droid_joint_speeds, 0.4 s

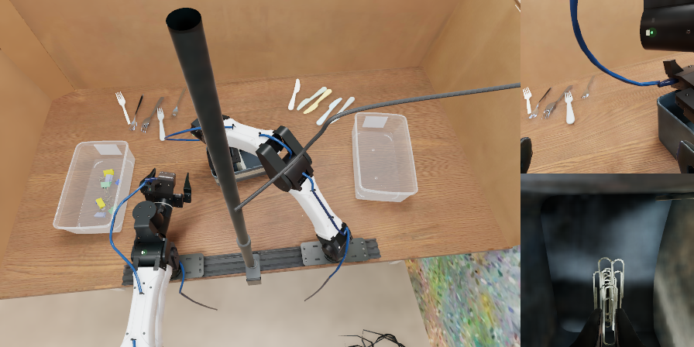R joints 46 130 105 -62 2 36, 325 66 48, 6 0 -100, 16 -99 1, 9. L joints -4 1 2 -6 4 12, 242 219 182, 98 -14 -12, -17 -97 -19, 93. Camera -188 -23 965, 46 -2 -89, -9 -100 -2

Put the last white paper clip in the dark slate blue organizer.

[0.00, -0.04, 0.08, -0.10, 0.00, -0.02, 0.74, 0.86, 0.74, 0.37, -0.10, 0.69, 0.20, 0.10]
